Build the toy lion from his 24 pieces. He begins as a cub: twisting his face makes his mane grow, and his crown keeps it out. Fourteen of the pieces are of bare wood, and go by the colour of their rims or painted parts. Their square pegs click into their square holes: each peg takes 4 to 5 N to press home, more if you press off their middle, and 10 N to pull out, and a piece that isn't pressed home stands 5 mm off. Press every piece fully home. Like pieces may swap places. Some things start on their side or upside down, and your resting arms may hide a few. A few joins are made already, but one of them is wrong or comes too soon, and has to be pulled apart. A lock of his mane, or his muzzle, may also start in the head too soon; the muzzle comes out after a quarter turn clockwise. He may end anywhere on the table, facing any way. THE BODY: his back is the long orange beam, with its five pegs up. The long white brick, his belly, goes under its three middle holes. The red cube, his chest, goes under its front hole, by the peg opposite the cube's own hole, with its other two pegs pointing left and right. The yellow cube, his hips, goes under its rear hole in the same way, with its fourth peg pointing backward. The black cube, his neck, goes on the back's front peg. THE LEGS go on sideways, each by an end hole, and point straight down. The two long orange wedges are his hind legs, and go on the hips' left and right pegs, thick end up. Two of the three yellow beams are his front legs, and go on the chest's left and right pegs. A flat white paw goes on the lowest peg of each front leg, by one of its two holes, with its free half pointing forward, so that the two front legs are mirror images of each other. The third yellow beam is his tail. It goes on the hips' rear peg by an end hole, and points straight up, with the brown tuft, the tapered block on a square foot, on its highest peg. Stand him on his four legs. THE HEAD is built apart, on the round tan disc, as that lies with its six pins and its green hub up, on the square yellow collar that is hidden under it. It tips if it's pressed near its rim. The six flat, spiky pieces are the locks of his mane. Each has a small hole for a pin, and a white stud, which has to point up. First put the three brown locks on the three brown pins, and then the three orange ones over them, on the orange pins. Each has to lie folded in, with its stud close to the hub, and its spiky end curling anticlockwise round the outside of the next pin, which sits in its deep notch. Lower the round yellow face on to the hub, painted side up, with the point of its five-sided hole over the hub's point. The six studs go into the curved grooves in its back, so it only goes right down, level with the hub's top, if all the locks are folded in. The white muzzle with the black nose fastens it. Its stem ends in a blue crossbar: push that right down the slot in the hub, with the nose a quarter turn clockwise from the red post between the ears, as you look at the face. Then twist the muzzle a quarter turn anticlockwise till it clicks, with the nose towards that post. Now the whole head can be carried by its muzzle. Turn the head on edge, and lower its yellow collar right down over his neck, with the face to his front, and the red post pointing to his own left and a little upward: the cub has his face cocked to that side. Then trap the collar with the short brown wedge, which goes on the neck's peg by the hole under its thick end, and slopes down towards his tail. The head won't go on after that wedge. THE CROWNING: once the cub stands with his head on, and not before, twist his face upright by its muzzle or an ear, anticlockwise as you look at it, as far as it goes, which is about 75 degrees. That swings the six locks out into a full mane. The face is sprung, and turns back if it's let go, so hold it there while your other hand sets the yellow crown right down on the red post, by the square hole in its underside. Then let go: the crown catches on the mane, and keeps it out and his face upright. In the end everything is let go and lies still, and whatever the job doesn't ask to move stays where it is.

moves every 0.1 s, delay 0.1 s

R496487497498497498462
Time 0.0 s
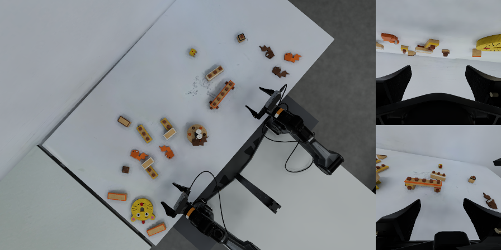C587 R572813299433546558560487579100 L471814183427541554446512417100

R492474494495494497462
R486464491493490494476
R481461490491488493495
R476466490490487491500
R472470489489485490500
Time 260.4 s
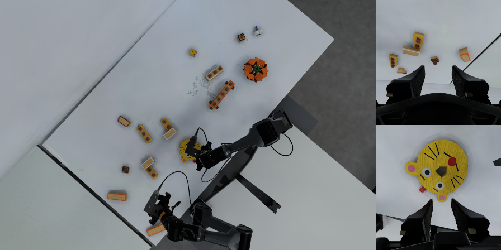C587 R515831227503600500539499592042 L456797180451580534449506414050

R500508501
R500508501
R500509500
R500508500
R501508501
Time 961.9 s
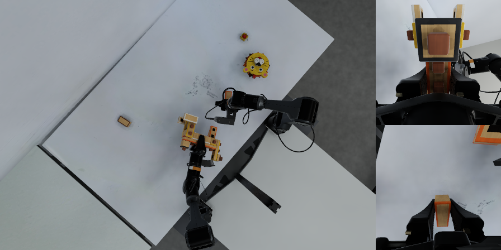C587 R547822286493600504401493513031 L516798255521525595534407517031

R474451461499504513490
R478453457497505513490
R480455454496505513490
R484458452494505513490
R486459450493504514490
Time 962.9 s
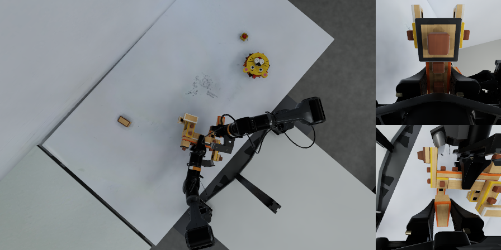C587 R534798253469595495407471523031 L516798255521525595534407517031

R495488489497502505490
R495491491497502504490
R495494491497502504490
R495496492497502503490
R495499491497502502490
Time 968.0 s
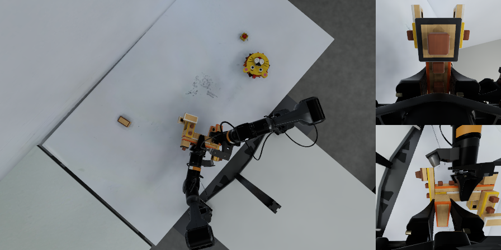C587 R531799244464592489410469532031 L516798255521525595534407517031

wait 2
R499500501
R499500502
R499502502501500499490
R499503501
R499504501
R499504501501500499490
R498504501
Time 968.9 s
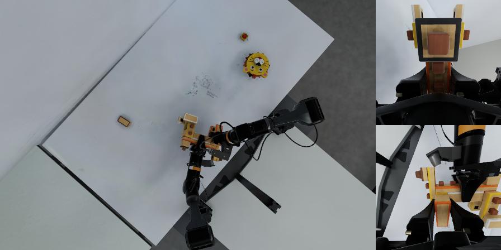C587 R531800244465593489410470531031 L516798255521525595534407517031

R498505501501500498490
R499505501
R499504501 L500498500
R500502501 L500498500
R500502501 L500498500
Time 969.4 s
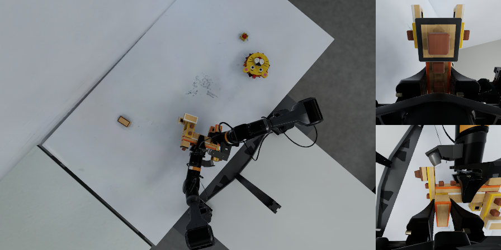C587 R531802244466593490410471531031 L515799255521526594534408518031

L501498500
L501498501
L501498501
L500498500
L500498500
L500498501
L500498500
L500498500
L500498501
L500498501
L500498500
L500498500
L500498501
L500498501
L500498500
L500498500
L500498501
L500498500
L500498500
L500498501
L500498500
L500498500
L500498501
R500506501499500499490 L502489502504501498490
R500511501 L503482503506501497490
R500513501499499499490 L504478504508501496490
R501513502 L506474505509502495490
R502513503501499497490 L506470505511502494490
R503512503501500497490 L506469505511502494490
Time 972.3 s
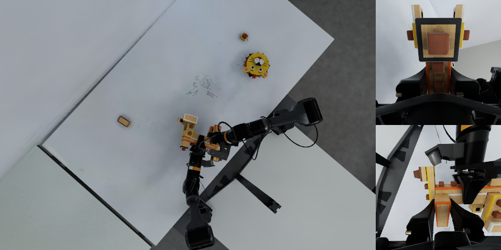C587 R530804244465593488410470531031 L515799255521526594533408518031

R503514502501500496490 L507467505512502493490
R503516502500500496490 L508464506513502493490
R503517502500500496490 L508463506513502493490
R504519502501500495490 L508460506514503492490
R504520502501500495490 L509457506516503491490
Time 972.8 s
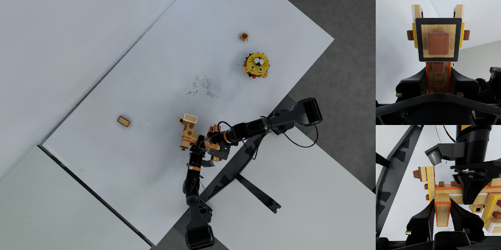C587 R530804244465593487410470530031 L515799255520527594533408519031

R504520502501500494490 L510455506516503490490
R504520502501500494490 L510455506516503491490
R504519502501500495490 L510455506516503491490
R505518502501500495490 L510455506516503491490
R505519502501500495490 L510455506517503491490
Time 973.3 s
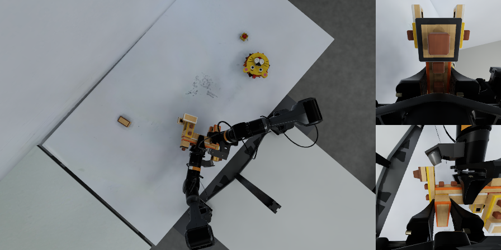C587 R530804244465593487410470530031 L515800255520527594533408519031

R505519502502500494490 L510454506517503491490
R505519502502501494490 L510456506516503491490
R505519502502501494490 L510456506516504491490
R505518501501500494490 L510456506516504491490
R505518501501500494490 L510456506516503491490
R505518501501500495490 L510456506516503491490
R505518502502501495490 L510456506516504491490
R505519502502501494490 L510456506516504491490
R503517501500500496490 L508465505513503493490
R501516501498499497490 L507472504510503495490
R500515501498499497490 L507475504509503496490
R501510501500500498490 L506479503508503497490
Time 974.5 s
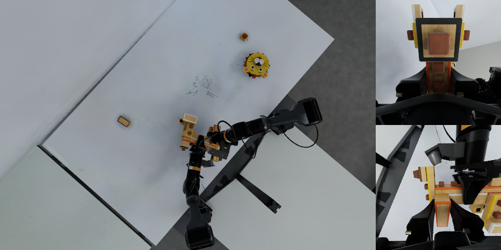C587 R530805244465593485409471530031 L515800255520528594533408520031

R502505501 L505482503507502498490
R502502501502501498490 L504484502506502498490
R502499501503501499490 L504487502505502499490
R502497501503502499490 L503490502504502500490
R502495501503502500490 L502493501503501500490
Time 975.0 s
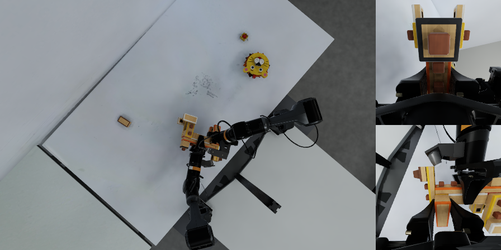C587 R530805244465593486409471531031 L515800255520528594533408520031

R501493501503501500490 L501496500502501501490
R501493501 L501497500
R501494501 L501498500
R500496501
R500496501
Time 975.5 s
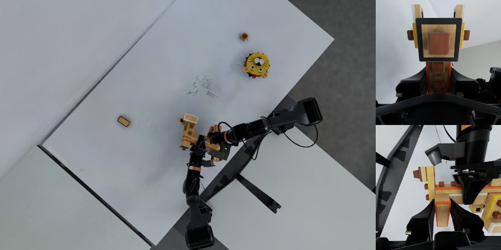C587 R530804244465593489410470530031 L515799255521526594533407518031

R500497501
R500497501
R500497501
R500497501
R500497501
R500497501
R500497501
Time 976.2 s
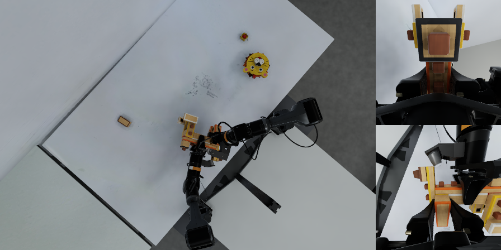C587 R530803244466593489409470530031 L516799255521525594533407517031

R500498501
hold
L499502499
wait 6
R500497500 L500503500498500501490
R499496499 L500505500498500502490
R499494499 L499507499497500502490
R499493500500500502490 L498510498496500503490
R499493500 L497513497495499502490
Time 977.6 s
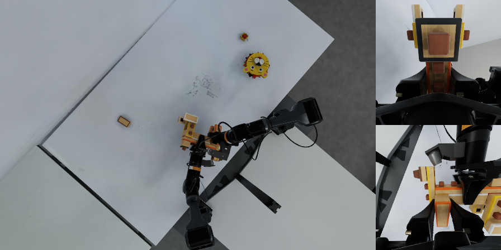C587 R530803244466593489409470530031 L516798255521524595534407516031

R499494500 L498513497495499502490
R499494500 L497513497495499502490
R499494500 L498513497495499502490
R499494500 L498513497495499502490
R499494500 L497513497495499502490
R499494500 L497513497495499502490
R499495500 L497513497495499502490
R499496500 L497513496495499502490
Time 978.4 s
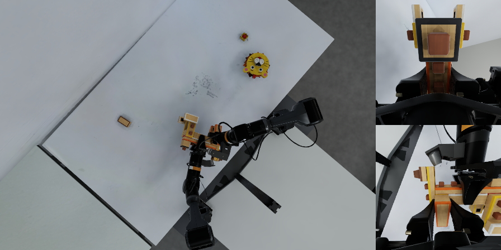C587 R531802244466593490410470530031 L516797255522524595534407516031

R498497500 L497514496494499502490
R498497500 L497514496494499502490
R499497500 L497515497494499502490
R499498499 L497515497494499502490
R499498499 L497515497494499502490
R499498500 L497516497494499502490
R498498500 L497515496494499502490
R499498500 L497515496494499502490
R499498499 L497516497494499502490
R499498499 L497515497494499502490
R499498499 L497515497494499502490
R499498500 L497515497494499502490
R499498500 L497516497494499502490
R498498500 L497516496494499502490
R499498500 L497515497494499502490
R499498499 L497515497494499502490
R499498499 L497515497494499502490
R499498500 L497515497494499502490
R498498500 L497515497494499502490
R499500500 L497514497495499502490
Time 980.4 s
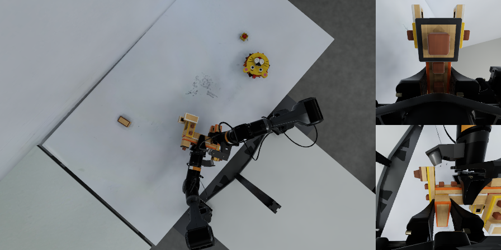C587 R531802244465593490410470530031 L516797255522524595534407515031

R501501499501500501490 L498513497495499502490
R500501499501500501518 L498512497496499502490
R500501500501500501518 L498512497496499502490
R500501500500500500515 L498511497496499502490
R500504498 L502497501
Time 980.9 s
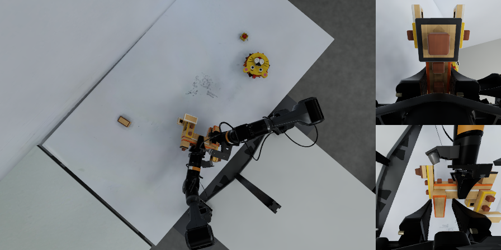C587 R531801245464593491410468530047 L515803254519532593538411523031

R499505498 L504486504506500496490
R499505497 L505483505507501496490
R499504497 L505483505507501495490
R502491501499502499500 L505483505507501495490
R506478506498504499500 L505483505507501495490
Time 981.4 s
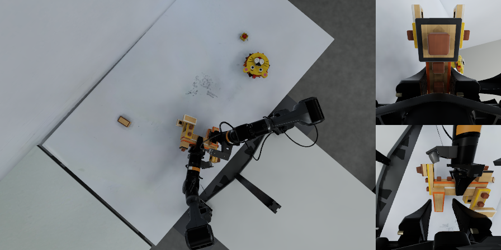C587 R531801245464593491410468530047 L514805253518535592540412526031

R506472516496508499500 L505483505507501495490
R505473524496512499500 L505483505507501495490
R503484531495517499500 L504483505507500495490
R503493533493520498500 L504485505506500496490
R502501535492521499500 L503488504504500497490
